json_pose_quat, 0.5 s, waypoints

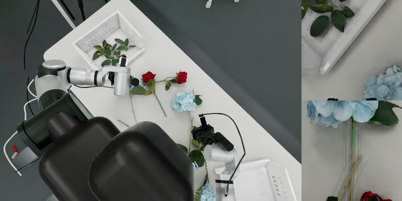R 357 -149 122, 24 43 -87, 88 -48 0, 27. L 235 362 159, 9 44 -89, 58 -75 -31, 24. Camera 153 20 1056, 13 13 -98, 72 -69 0
{"right": {"position": [0.357, -0.149, 0.122], "rotation": [0.128, -0.831, -0.495, -0.219], "gripper": 0.027}, "left": {"position": [0.235, 0.362, 0.159], "rotation": [0.200, -0.929, -0.290, -0.113], "gripper": 0.024}}

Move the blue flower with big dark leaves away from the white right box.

{"right": {"gripper": 0.026}, "left": {"position": [0.159, 0.183, 0.162], "rotation": [0.022, -0.884, -0.464, -0.042]}}
